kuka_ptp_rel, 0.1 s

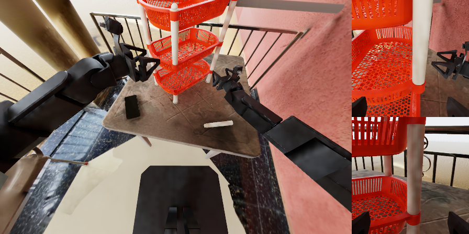R joints -29 32 43 -77 -43 -11 -13, 709 -211 142, 96 28 10, 28 -96 2, 74. L joints 38 -49 -45 118 61 5 -23, 565 111 307, 67 -73 -14, -74 -68 0, 74. Torso joints 114. Base. Camera 216 24 511, 50 1 -87, 0 -100 -1

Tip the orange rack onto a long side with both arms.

R: PTP_REL {A1 -0.63, A2 -0.42, A3 0.08, A4 1.06, A5 0.00, A6 0.40, A7 -0.20}
R: GRIP(75.1)
L: PTP_REL {A1 0.27, A2 0.49, A3 -0.19, A4 -0.31, A5 -0.19, A6 0.01, A7 -0.16}
L: GRIP(75.2)
